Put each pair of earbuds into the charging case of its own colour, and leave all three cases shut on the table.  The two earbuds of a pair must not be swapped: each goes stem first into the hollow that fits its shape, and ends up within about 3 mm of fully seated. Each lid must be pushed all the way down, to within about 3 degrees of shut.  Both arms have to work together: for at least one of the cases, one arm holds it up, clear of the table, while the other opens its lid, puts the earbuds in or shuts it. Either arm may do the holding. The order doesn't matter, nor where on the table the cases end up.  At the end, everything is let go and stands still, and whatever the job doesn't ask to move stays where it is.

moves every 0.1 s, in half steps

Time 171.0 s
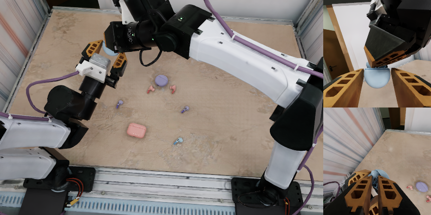C561 R467608359432558545572544554009 L467610357537466586592526470049

R499476513507504508500 L501514504495500504500
R501478513507504506500 L501514504493500505500
R501478513507504506500 L501514504493500505500
R501478513507504506500 L501514504495500504500
R501478513507504506500 L501514504495500504500
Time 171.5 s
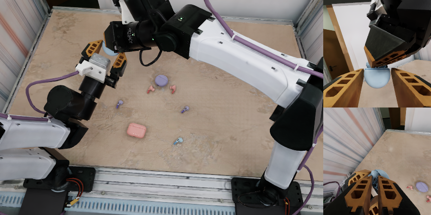C561 R467608359432558545572544554009 L467610357537466586592526470049

R501478513507504506500 L501514504495500504500
R501480513507504506500 L501514504494500502500
R500480511507504506500 L501514504494500502500
R500480511505504507500 L501514504494500502500
R500482511504504505500 L501514504495500504500
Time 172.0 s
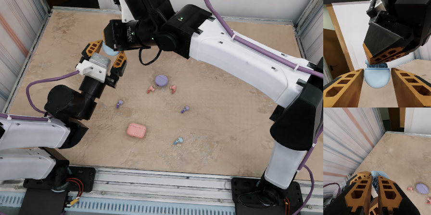C561 R467605362431554549572544553009 L467611358537468587592526471049

R502488506503502503506 L501512502
R498516479491494495500 L501504497
R493540462486490491500
R496540463485490489500
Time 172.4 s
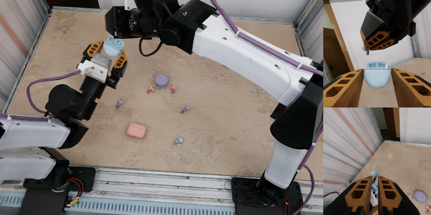C561 R468600366431548554572544553009 L467612358537469587592527470049

R497540465485490489500
R497540467486492491500
R498534473488492492500
R501526482491496493500
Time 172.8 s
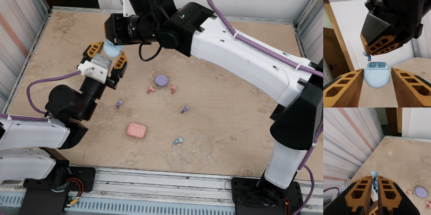C561 R467604363431553550572544553009 L467612358537470588592527470049

R503510492 L499496498
L499496498
R500496500 L500496500
R499494503 L502494499
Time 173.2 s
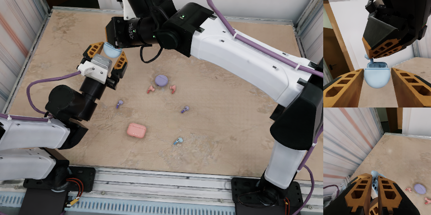C561 R468606362432556548573544552009 L467612358538470587591527470049

R499492503 L500494500
R499492503 L500494500
R499492503 L500494500
R499492503 L500496500
R499492503
R498494501
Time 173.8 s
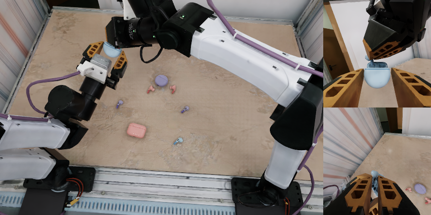C561 R468606362432556548573544552009 L467612357538468587592527470049

R499494503
R498492501
R498494501
R498494501
R498494501
R498494501
R498496494
R497498486499498503500
R496498484
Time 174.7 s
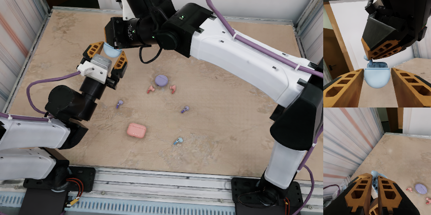C561 R467606361432555548573544553009 L467612357538469587591527470049

R500496485
R504496490
R507496491
R508498493
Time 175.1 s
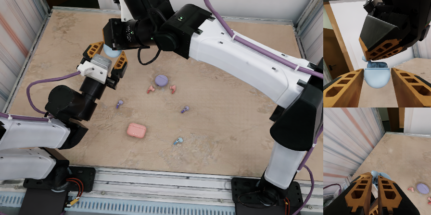C561 R466606360431555547572545553009 L467612357538469587591527470049

R506498493
R506502493
R505504491498500501500
R503508492
R503510492
R503512492499498498500
R503514492
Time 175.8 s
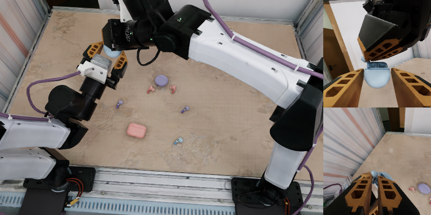C561 R466606359431555547572545552009 L467612358538469587591527470049

R503514492
R503514492
R504514494
R504514494
R503514492
R504514494
R504514494
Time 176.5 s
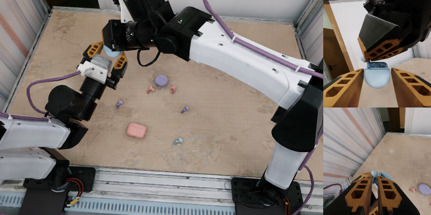C561 R466606359430554547571546553009 L467612358538469587591527470049

R502514495
R502514495
R502512495
R502512495496500495500
R502512495
R502512495
R502512495
R502512495
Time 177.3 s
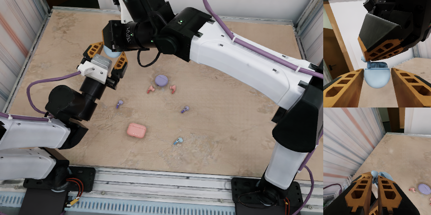C561 R466606359431554547572546553009 L467612358538469587591527469049

R503510497
R503510497 L499496498
R501508497 L499494498
R500498504 L499494498
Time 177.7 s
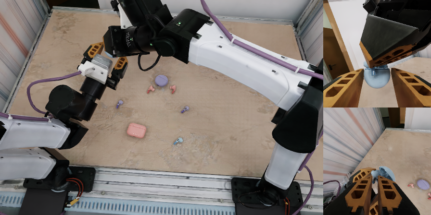C561 R466609356433559545573544552009 L467613358538470587591527469049

R498486516505502507500 L499494498
R497486514505502507500 L499494498
R499486513503502507500 L499494498
R500486511501502508500 L499494498
R501486508501502508500 L499494498
R502488506500504506500 L499494498
R506488504499504507500 L499496498
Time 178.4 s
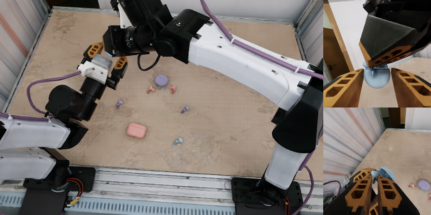C561 R466609357432558545573545552009 L467613358538470587591527469049

R508488503499504507500 L499496498
R508488503500504506500 L499496498
R509486501500504504500 L499496498
R509486501 L498496501
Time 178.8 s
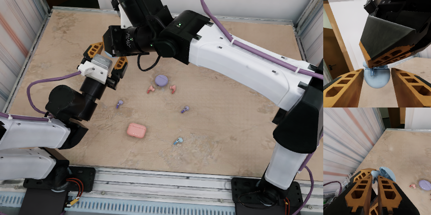C561 R466609357432557545572546551009 L467613358538470587591527469049

R509486501 L498496501
R509486501 L498496501
R510486503 L499496498
R509488501
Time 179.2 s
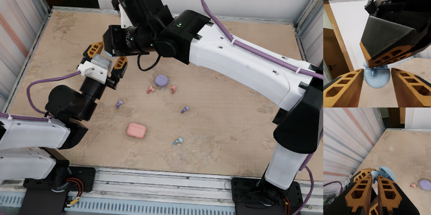C561 R466608356431557545572547551009 L467612357538469587591527470049

R507490501
R508492503
R506496504 L501506502
R504498505 L501508502
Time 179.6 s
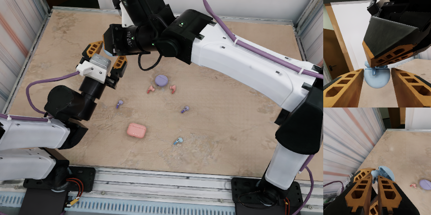C561 R467607356431556545572548551009 L467611357538467587592526470049

R503498503 L501508502
L501508502
L501508502
L501508502
L501508502
L501508502
R506490510501502502500 L501508502
R514478520504504505500 L501506502
R513480521503504503500 L501508502
R508484520 L501506502
R499490513
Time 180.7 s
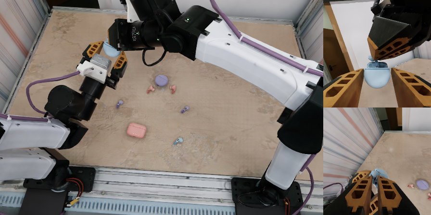C561 R470606359432556547573548549009 L467611357538468587592526470049

R492490507
R488490503
R486492501
R484494498
R481496497
R479498496503496501500
R479502496
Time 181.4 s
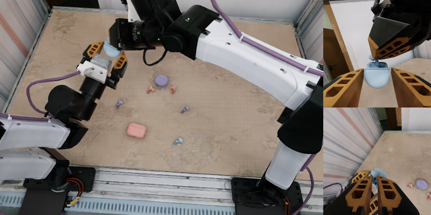C561 R470606359432556547573548549008 L467612358538469587591527470049

R479502496
R479504496
R480506497
R480506497502498499500
R480506497
R480506497
R480506497
R480506497
R480504497
R480504499
R486506501
R493508505
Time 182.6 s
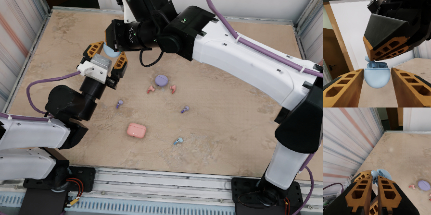C561 R468606358431556547573548550008 L467612358538469587591527470049

R498506505
R497504503
R496502501
hold
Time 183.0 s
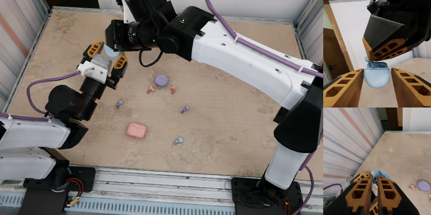C561 R467607359432556547573547549008 L467612358538469587591527470049

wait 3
R507494506
R511486511
R510484509506500504500
R509486501513500506500
